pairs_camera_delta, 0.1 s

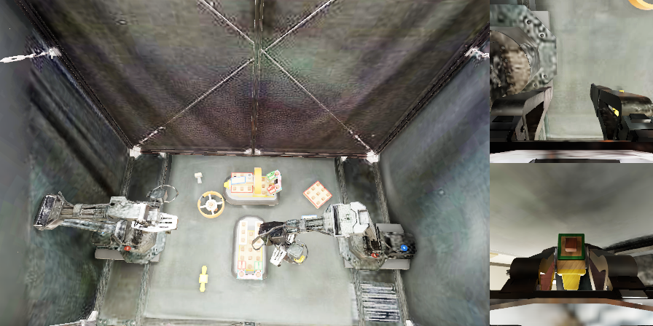R 208 380 1111, 66 62 43, 54 -79 31, 31. L -305 250 1023, 1 44 90, 100 2 -3, 45. Camera 1228, 0 -44 -90

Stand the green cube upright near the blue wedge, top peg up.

R: position x=+9 y=-17 z=+3 rotation rx=+10.9 ry=-0.9 rz=+1.6 grip=-31 | L: rotation rx=+0.0 ry=+0.0 rz=+0.0 grip=+1
